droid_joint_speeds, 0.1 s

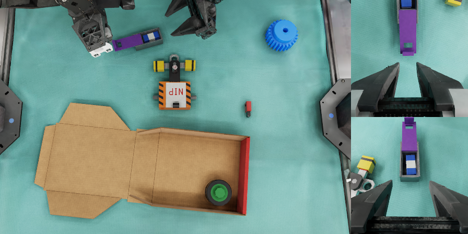R joints -44 31 12 80 46 -120, 246 1 62, -22 79 -58, 96 27 0, 51. L joints 35 2 33 -8 41 24, 198 159 90, 7 -25 -97, -96 -29 1, 23. Camera -160 13 786, 22 -2 -98, -1 -100 2

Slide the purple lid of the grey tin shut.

[0.00, 0.01, 0.00, 0.00, 0.00, -0.01, 0.22, 0.01, 0.01, 0.00, 0.00, -0.01, 0.01, 0.64]
